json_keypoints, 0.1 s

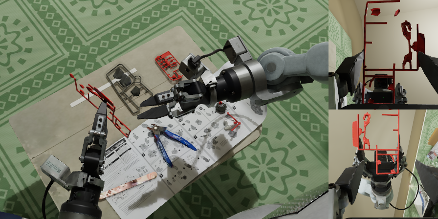R 392 25 217, 17 98 9, 16 6 -99, 66. L 416 93 241, 76 -65 8, -16 -7 98, 70. Camera 52 183 950, 39 -23 -89, -51 -86 0
{"right": {"points": [370.8, -92.3, 207.0, 384.6, 22.9, 259.7, 398.5, 27.9, 175.1]}, "left": {"points": [324.8, 170.0, 231.5, 408.5, 89.6, 285.6, 423.3, 95.6, 197.3]}}

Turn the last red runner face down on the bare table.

{"right": {"points": [366.9, -77.3, 209.5, 381.4, 38.3, 261.0, 394.5, 42.6, 176.5]}, "left": {"points": [324.8, 170.2, 231.6, 411.9, 91.0, 265.5, 419.9, 94.3, 217.5]}}
